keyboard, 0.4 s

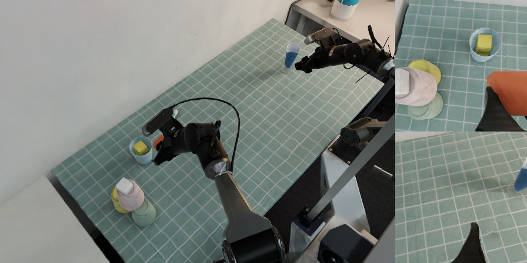R 375 772 779, -35 76 55, 85 0 53, 60. L -88 746 430, -45 82 36, 64 1 77, 28. Camera 985, 0 84 54, 100 0 0

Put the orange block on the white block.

L> a23 r14 s40 q2 x7
